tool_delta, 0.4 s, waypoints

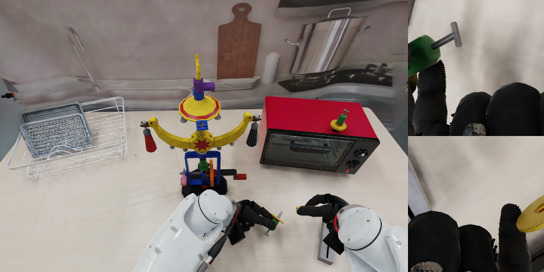R 266 616 282, -74 55 38, -67 -60 -44, 37, tips -13 -130 195, -6 -183 192, -4 -127 90, 6 -125 86, 10 -127 69. L 174 640 261, 91 8 -40, 14 85 50, 14, tips -17 147 187, -15 162 177, -11 134 94, -1 132 80, 10 126 67. Camera 697, -2 72 69, 100 3 0

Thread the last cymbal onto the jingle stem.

R492511514491474519495t500500500i500500500m500500500r500500500 L501500500499501501486t500500500i500500500r500500500
